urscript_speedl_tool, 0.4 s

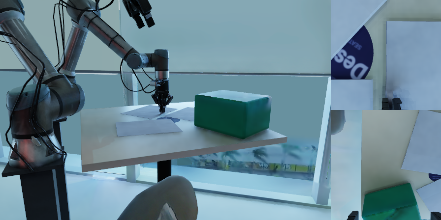R -60 -84 843, 43 87 24, -42 -5 91, 88. L -17 303 1298, 1 100 0, -83 1 55, 8. Camera 331, 0 23 97, 100 0 0

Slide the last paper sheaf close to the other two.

speedl(in_tool([-0.009, -0.004, 0.013, -0.02, 0.01, -0.06]), a=5) # right
rq_move(0) # right
speedl(in_tool([0.000, 0.000, 0.000, 0.00, 0.00, -0.01]), a=5) # left
rq_move(138) # left
